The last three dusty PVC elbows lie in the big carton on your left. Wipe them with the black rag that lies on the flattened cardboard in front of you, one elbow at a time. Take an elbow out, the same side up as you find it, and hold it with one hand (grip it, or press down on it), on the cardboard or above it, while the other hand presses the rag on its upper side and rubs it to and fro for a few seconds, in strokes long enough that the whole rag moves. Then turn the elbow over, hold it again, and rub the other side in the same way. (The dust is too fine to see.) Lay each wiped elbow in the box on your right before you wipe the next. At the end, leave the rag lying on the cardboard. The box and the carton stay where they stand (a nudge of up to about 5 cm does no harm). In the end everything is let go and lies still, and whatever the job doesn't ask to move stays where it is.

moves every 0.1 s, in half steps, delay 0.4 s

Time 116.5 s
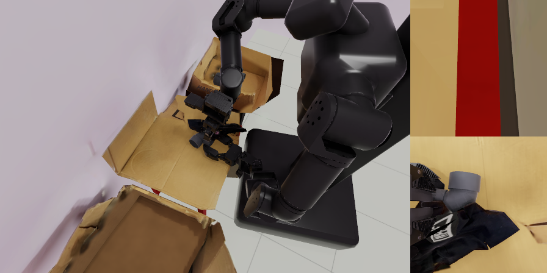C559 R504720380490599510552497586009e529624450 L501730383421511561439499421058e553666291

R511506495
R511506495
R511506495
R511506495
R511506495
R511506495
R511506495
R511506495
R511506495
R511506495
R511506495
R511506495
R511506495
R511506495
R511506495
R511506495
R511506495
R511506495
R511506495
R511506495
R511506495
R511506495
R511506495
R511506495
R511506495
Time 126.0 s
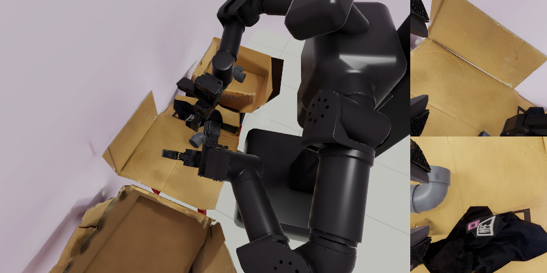C559 R496715390488599502558505581064e537627463 L468693344434563541574562525080e545623249

R495498503 L478484443538434467500
L479486444538436467500
Re487480494 L488492465522462479500
Re487480494 L493498485506488494500e498484497
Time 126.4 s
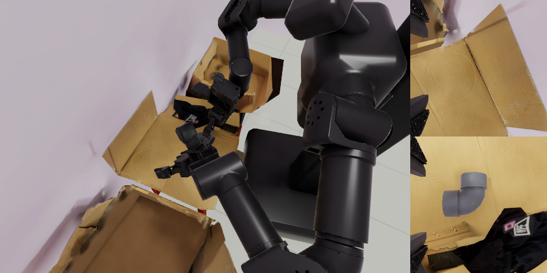C559 R508711380488599501561507579079e534628458 L463689331436571529559522577080e546619247

R496496500 Le496490498
hold
R504502500
hold
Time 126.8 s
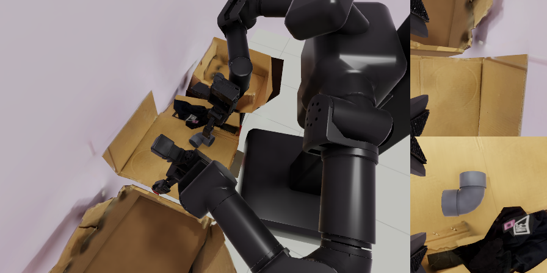C559 R508711380488599501561507579079e534626458 L460688324440577523536500593080e547616246

hold
hold
hold
hold
